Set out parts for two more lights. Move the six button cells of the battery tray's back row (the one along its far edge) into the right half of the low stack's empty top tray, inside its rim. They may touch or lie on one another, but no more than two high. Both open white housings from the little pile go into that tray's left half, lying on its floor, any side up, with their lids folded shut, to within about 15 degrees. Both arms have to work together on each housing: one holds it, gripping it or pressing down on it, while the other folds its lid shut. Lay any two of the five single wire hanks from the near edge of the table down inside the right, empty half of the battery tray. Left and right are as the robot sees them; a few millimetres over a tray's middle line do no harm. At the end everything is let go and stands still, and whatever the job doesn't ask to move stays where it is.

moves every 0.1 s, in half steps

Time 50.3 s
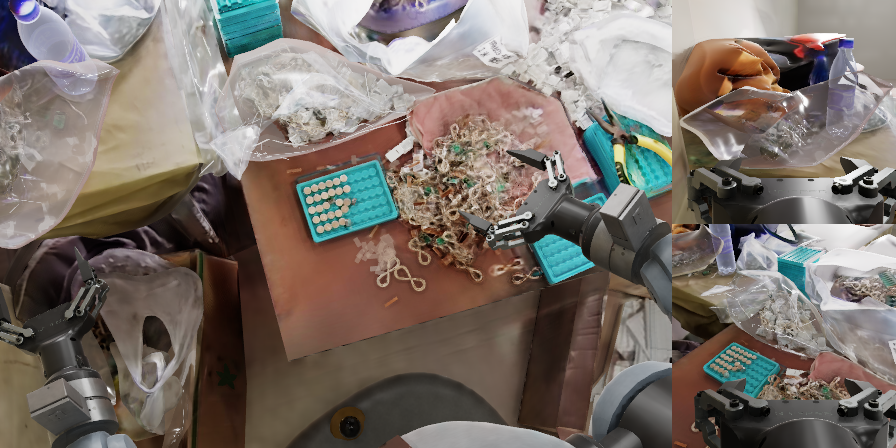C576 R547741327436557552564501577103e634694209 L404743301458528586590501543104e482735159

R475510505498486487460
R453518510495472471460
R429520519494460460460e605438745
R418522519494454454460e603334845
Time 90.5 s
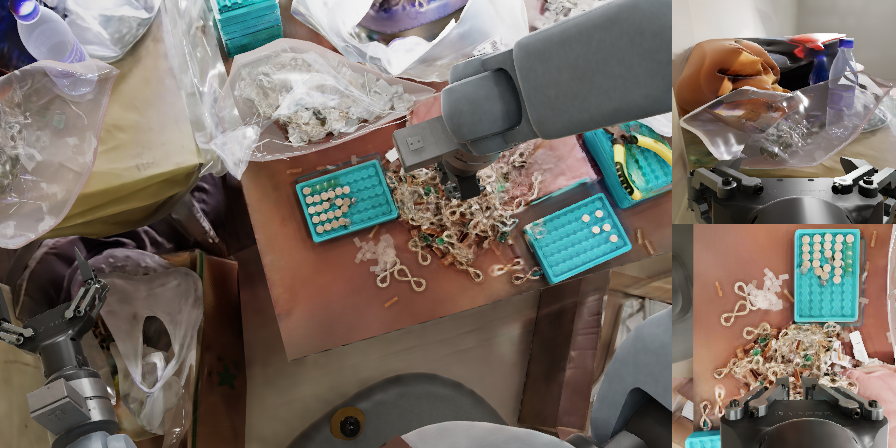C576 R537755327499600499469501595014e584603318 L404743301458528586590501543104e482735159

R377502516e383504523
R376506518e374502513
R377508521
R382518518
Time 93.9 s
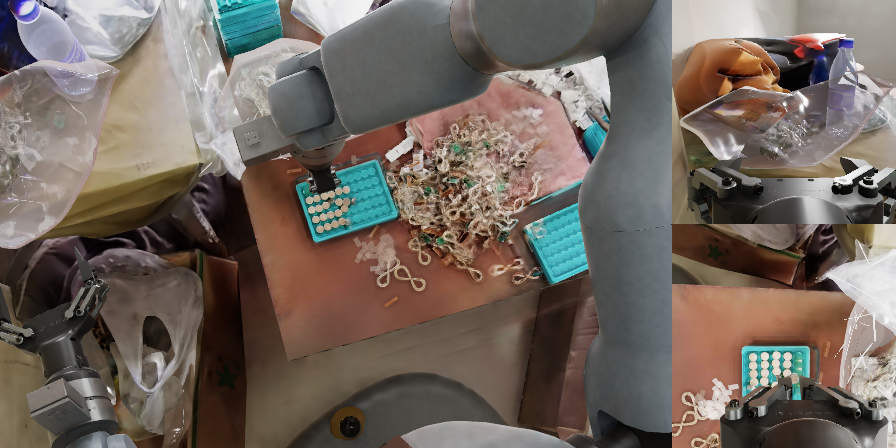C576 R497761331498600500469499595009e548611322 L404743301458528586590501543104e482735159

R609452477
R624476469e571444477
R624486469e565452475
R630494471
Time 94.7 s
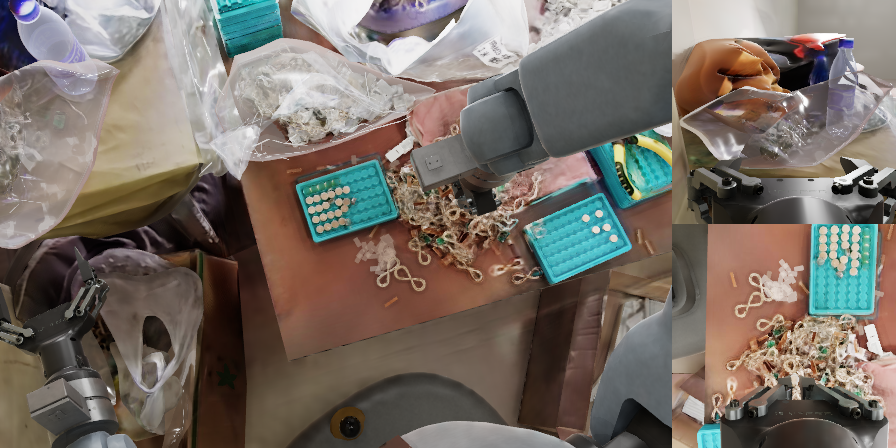C576 R548756322499600500468499595009e580596313 L404743301458528586590501543104e482735159

R622500468e592488469
R622500468e590490464
R617500469
R620506474
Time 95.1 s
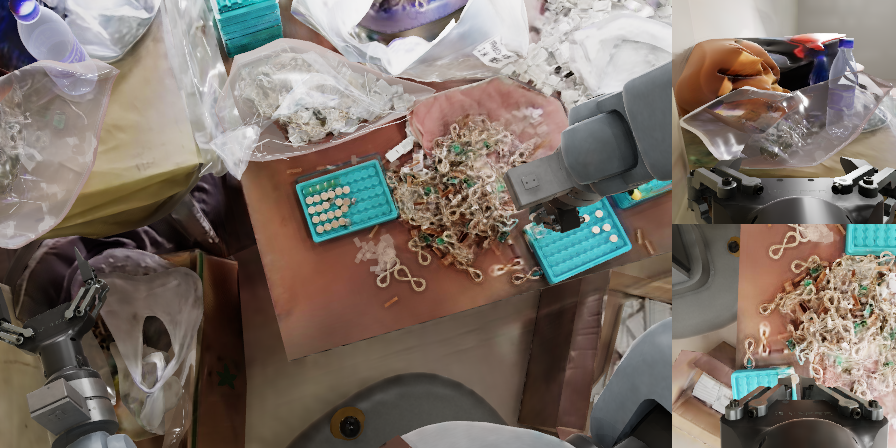C576 R573756316499600500468500595009e595594307 L404743301458528586590501543104e482735159

R623512473
R616530473
R611546477e549538510
R578564486e556560523
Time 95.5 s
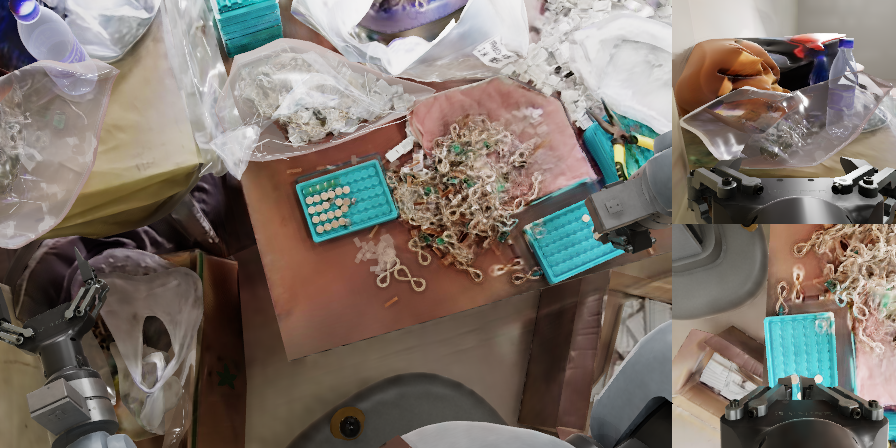C576 R595763311499600500468500595009e602598307 L404743301458528586590501543104e482735159

R542574495
R516558501
R506538502
R501518504
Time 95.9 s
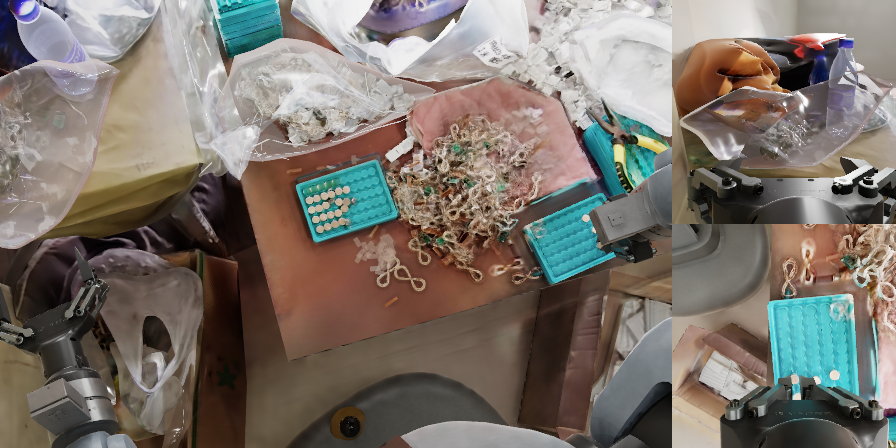C576 R598774310499600499469500595009e609608311 L404743301458528586590501543104e482735159

R501506503
R503500505
hold
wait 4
R500500500500500500514
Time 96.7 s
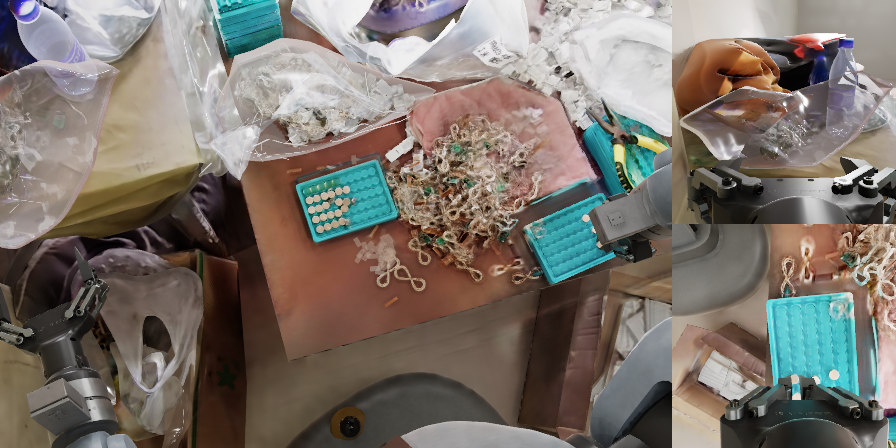C576 R598774311499600500469500595010e609608311 L404743301458528586590501543104e482735159

R500500500500500500507
R496480499500502500505
R490458497
R453444491500516500500
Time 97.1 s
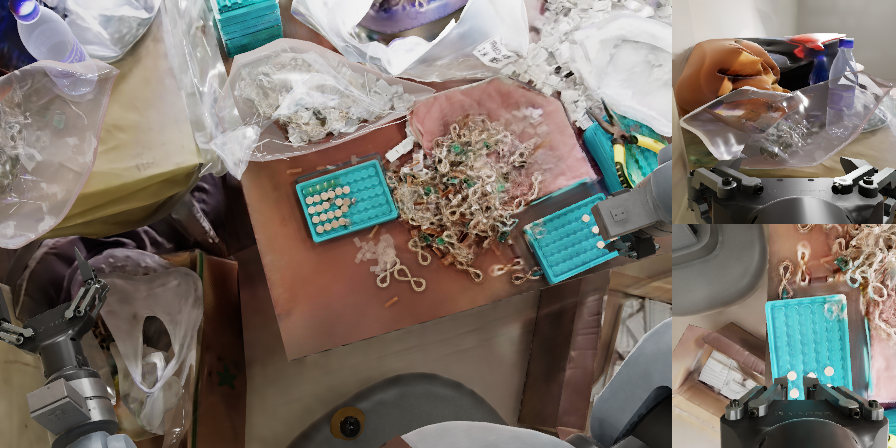C576 R597769311500600500472500596016e607604309 L404743301458528586590501543104e482735159

R418442481500532500500
R388456476499536502500
R377470472499536502500
R370484472499538504500
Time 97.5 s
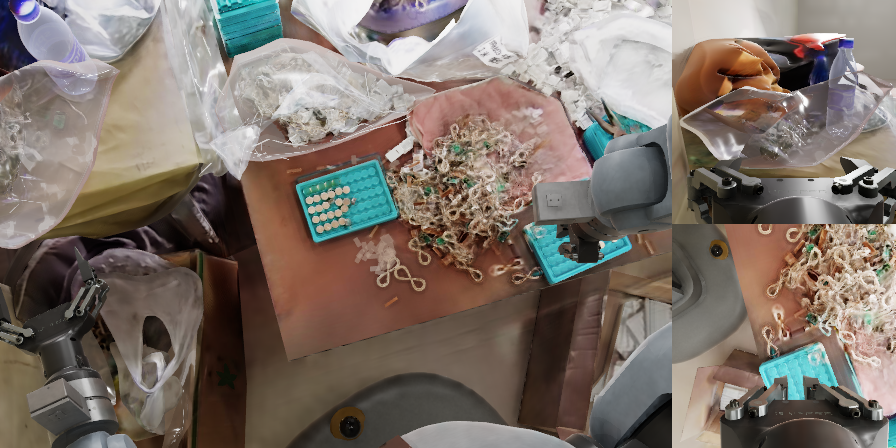C576 R576761308501600501501499600016e608602307 L404743301458528586590501543104e482735159

R368492472499540504500
R370500472499542504500
R371502470499542504500e469576568
R377512470499540502500e395542583
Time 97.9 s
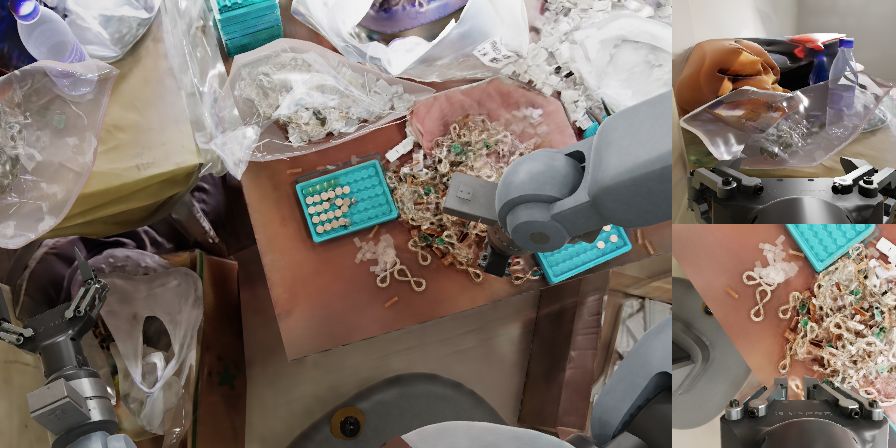C576 R550761303499600501534499594016e609618316 L404743301458528586590501543104e482735159

R380522473500534500500
R394544476498532499500
R407560482500532500500
R451562490500518500500
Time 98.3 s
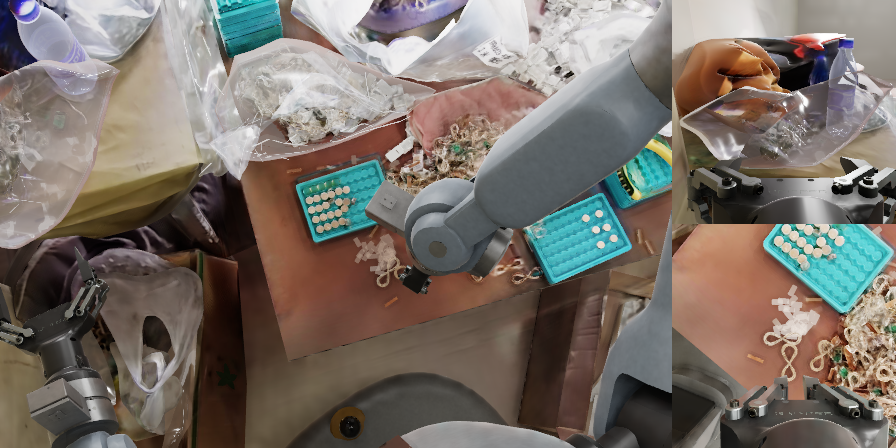C576 R530770300499600501555499583016e584626329 L404743301458528586590501543104e482735159

R484556497
R499532497
R498510499
hold
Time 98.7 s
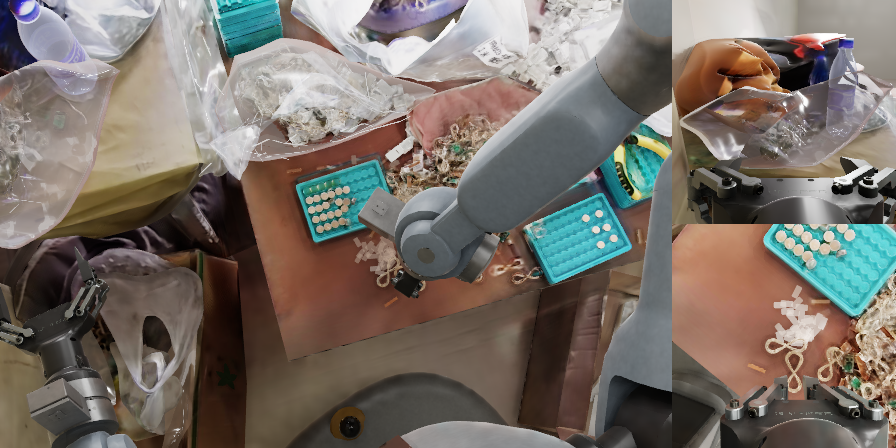C576 R529775299500600501556499583016e579631331 L404743301458528586590501543104e482735159

hold
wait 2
R498510499
R498520499
R498518499
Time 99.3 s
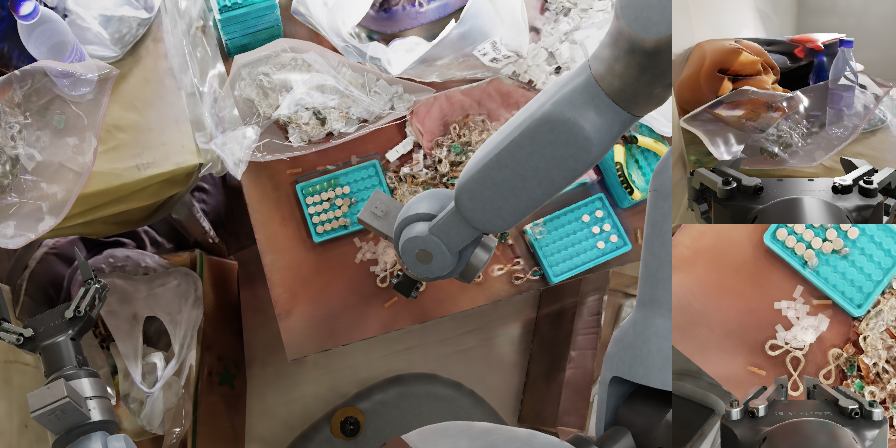C576 R529777299499600501556500583016e578633332 L404743301458528586590501543104e482735159

R499512502
R499510502
R499512502
R500508500
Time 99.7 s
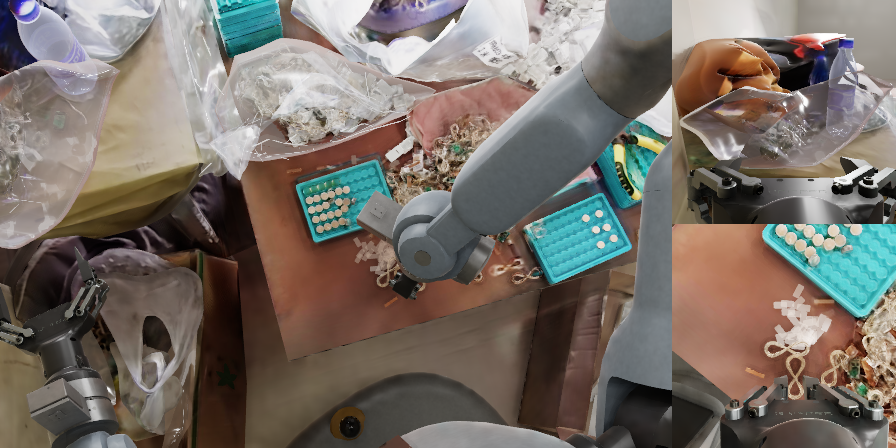C576 R529779299499600501556500583016e577634332 L404743301458528586590501543104e482735159

hold
hold
hold
R500502500500500500489
R500502500500500500489
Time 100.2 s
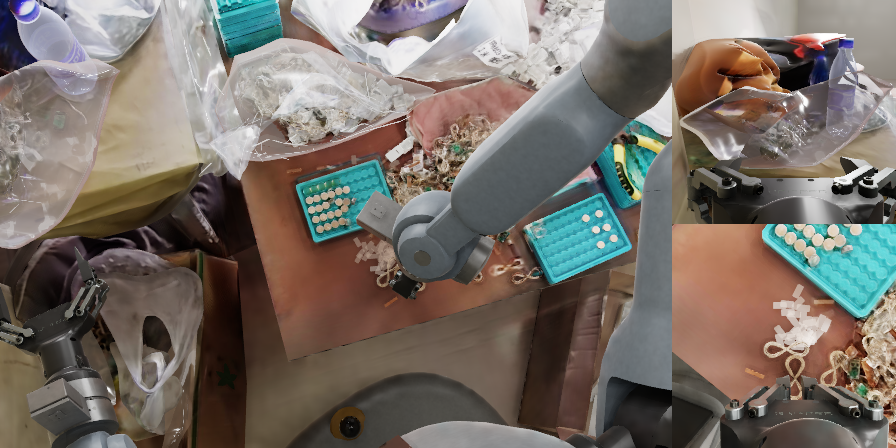C576 R529780300500600501556500583009e577635333 L404743301458528586590501543104e482735159

R498502499500500500494
R500502500
hold
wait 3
R499480502
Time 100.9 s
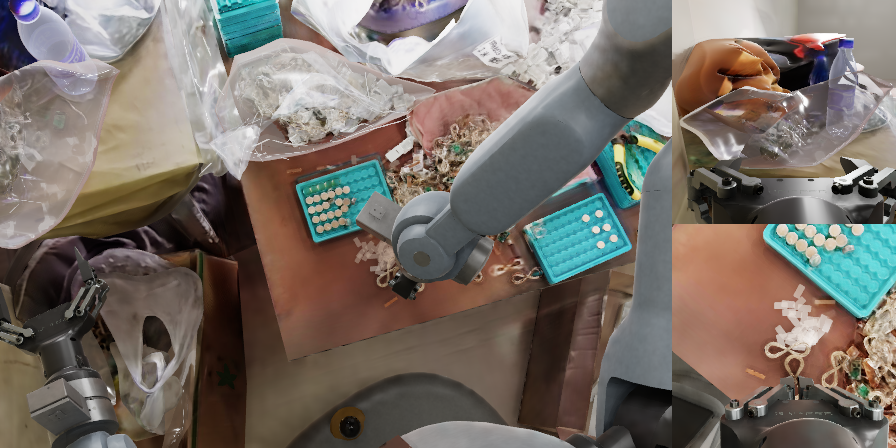C576 R528779300499600501556500583005e577634332 L404743301458528586590501543104e482735159

R499460504
R486438531500492500500
R473426556500482500500
R457446593501478503500
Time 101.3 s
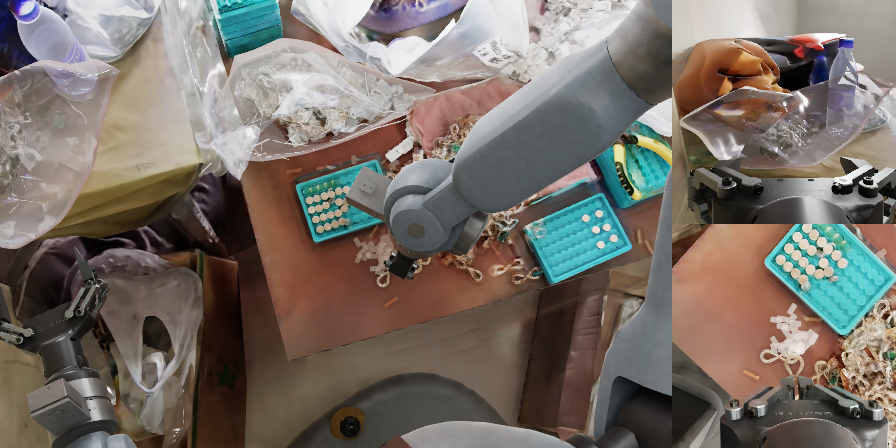C576 R525768306500600499548501588005e580625330 L404743301458528586590501543104e482735159

R449472612503476503500
R449496622504478501500e448474498
R447506622503478499500e427480499
R462526603503482497500
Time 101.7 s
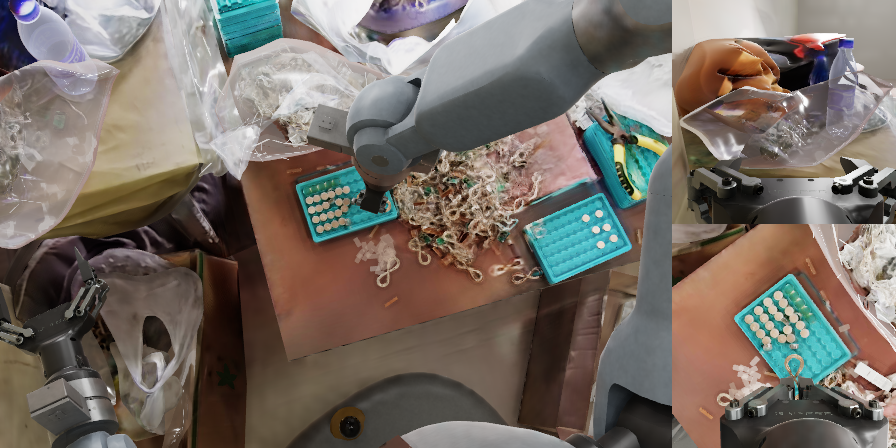C576 R514767328499600500531501595005e571621329 L404743301458528586590501543104e482735159

R471544581503488499500
R489544539e440512503
R496532518e441494495
R504516506
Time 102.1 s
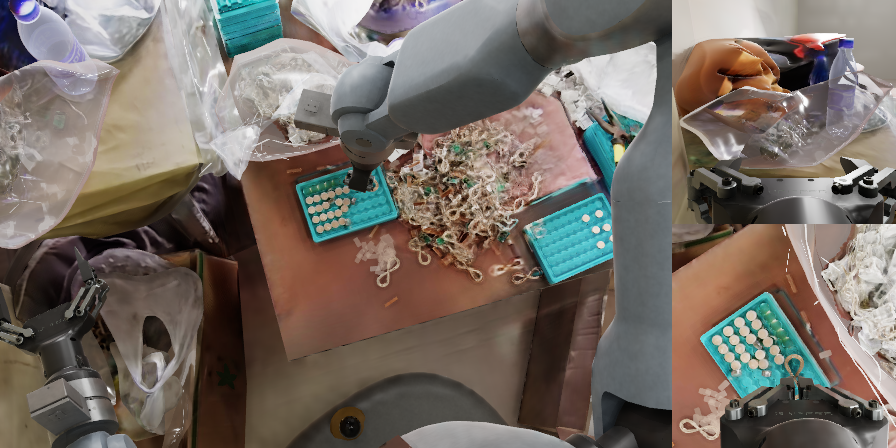C576 R512775335499600500527500596005e561623330 L404743301458528586590501543104e482735159

R504504506
hold
hold
hold
R502500501500500500511
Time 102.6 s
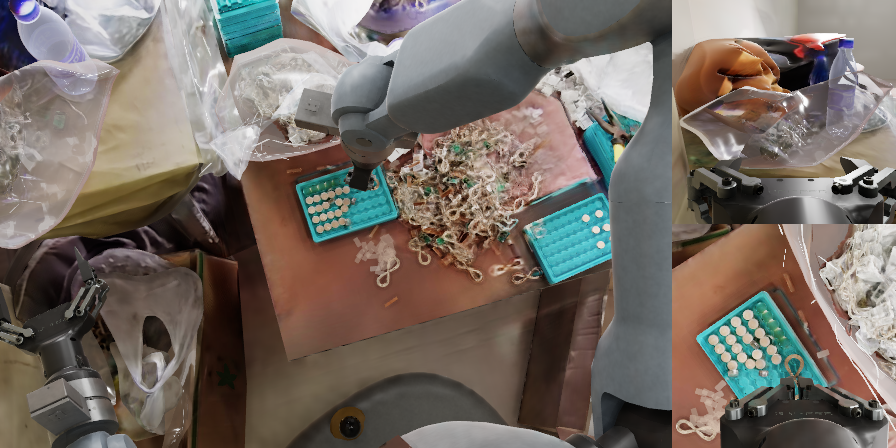C576 R512775336499600500527500596006e560623329 L404743301458528586590501543104e482735159

R502500501500500500511
R502480494500494500508e472462482
R504460489500488500500e469440473
R509452467502464501500
